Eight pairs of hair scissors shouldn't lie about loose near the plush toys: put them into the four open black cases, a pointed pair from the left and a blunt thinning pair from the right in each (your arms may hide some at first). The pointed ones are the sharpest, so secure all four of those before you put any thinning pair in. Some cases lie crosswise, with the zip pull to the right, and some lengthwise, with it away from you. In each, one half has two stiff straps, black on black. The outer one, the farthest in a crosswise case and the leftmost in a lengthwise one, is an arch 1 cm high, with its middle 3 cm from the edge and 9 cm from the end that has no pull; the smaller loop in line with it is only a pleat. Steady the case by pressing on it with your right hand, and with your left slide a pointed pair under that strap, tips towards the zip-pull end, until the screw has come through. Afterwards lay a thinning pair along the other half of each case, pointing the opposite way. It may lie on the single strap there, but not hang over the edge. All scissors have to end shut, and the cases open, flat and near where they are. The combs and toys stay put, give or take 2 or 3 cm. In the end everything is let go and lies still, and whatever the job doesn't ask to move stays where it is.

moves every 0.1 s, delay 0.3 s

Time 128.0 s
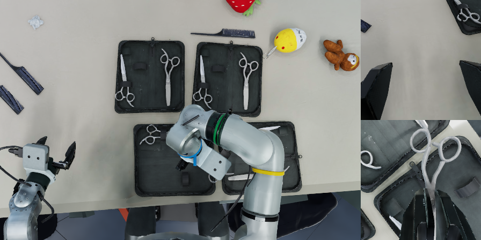C579 R518693263533593482445504417011e539636265 L427688275513555582599500484070e423670194

R474505487499480495490
R472504486498480495490
R470504485498481495490
R473507488498484496490e459508477
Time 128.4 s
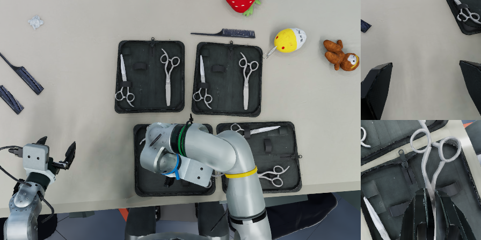C579 R511694258546588492470506405011e523635263 L427688275513555582599500484070e423670194

R478509490498488498490e470511481
R483510493499491499490
R486507495499494500490
R489508493497497501490
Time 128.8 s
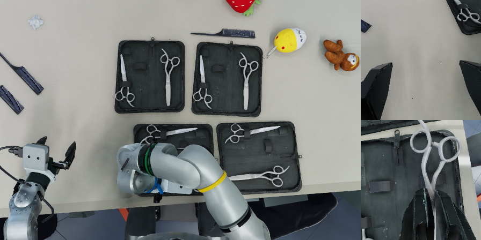C579 R502697252556583505498506400011e507638255 L427688275513555582599500484070e423670194

R492508496
R493510497
R493510498
R493510498
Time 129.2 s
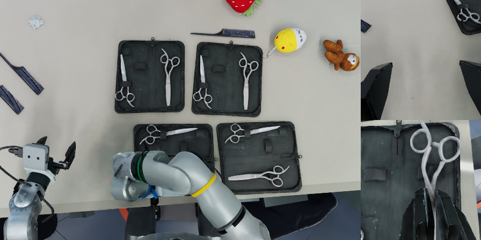C579 R500699251557582510507507400011e503642253 L427688275513555582599500484070e423670194

R494509499
R494506498
R494504498
R493502498
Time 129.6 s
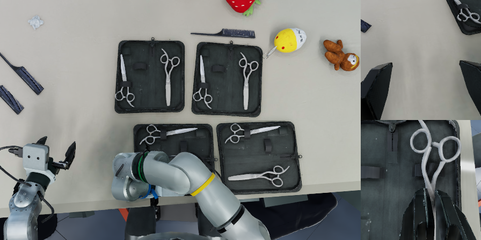C579 R500702250557582508506506400011e503645253 L427688275513555582599500484070e423670194

R494502498
R494502498
R494501497
R495501498
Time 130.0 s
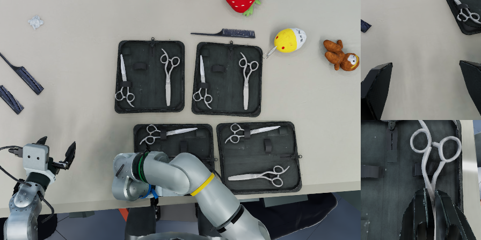C579 R500703250557582509506506400011e503646253 L427688275513555582599500484070e423670194

R496501498
R498500499
hold
hold
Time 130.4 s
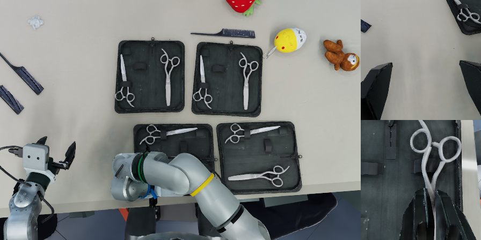C579 R499704250556583508506506400011e503647253 L427688275513555582599500484070e423670194

hold
R500501502
R501503503
R500504504
R500504505
R499503505500500500525
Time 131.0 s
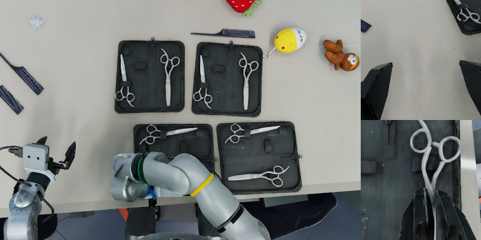C579 R498704250555583508506506400011e503647253 L427688275513555582599500484070e423670194

R499502503499500500525
R499501502499500499519
hold
hold
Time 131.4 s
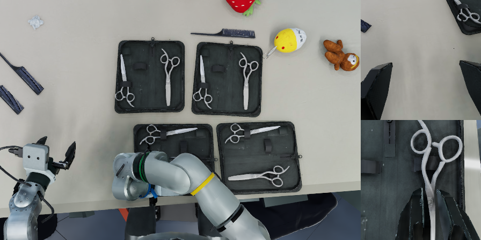C579 R499705250555583509506506400015e504648253 L427688275513555582599500484070e423670194

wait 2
R500491501498501499500
R500482501
R502476503498507499500
R504477503497512499500
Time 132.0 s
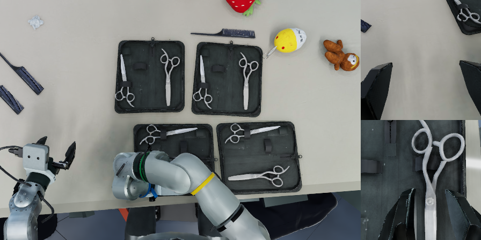C579 R499705251554583509506507400034e504648253 L427688275513555582599500484070e423670194

R506481505497518499500
R507485506497519498500
R508487506499520500500
R505491505500513500500
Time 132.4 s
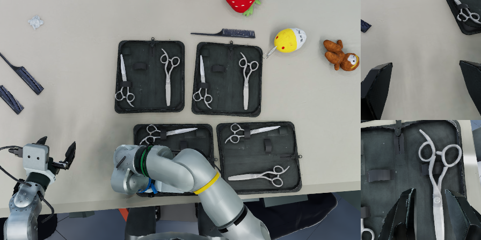C579 R499698253555584504496508400034e505641255 L427688275513555582599500484070e423670194

R502495502500507500500
hold
hold
hold
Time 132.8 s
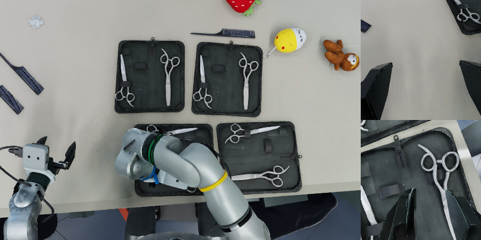C579 R502694255555583494478507403034e508638256 L427688275513555582599500484070e423670194

hold
hold
hold
hold
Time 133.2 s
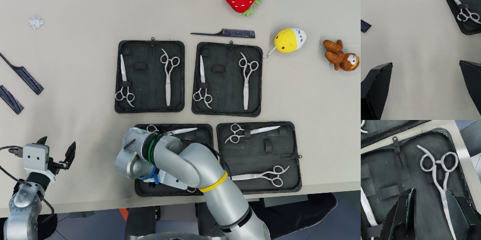C579 R502694255555583493476507403034e508637256 L427688275513555582599500484070e423670194

hold
hold
hold
hold
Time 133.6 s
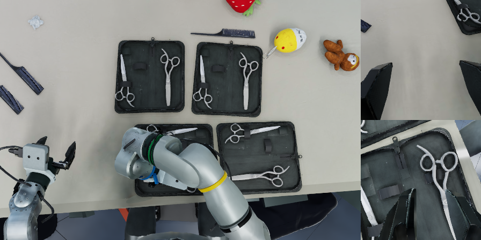C579 R502693255555583493476507403034e508637256 L427688275513555582599500484070e423670194

hold
hold
hold
hold
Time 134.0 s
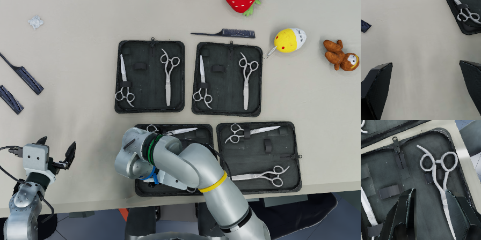C579 R502693255555583493476507403034e508637256 L427688275513555582599500484070e423670194

hold
hold
hold
hold
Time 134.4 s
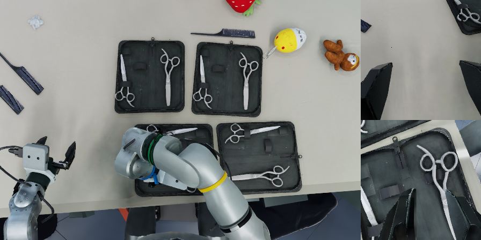C579 R502693255555583493476507403034e508637256 L427688275513555582599500484070e423670194

done
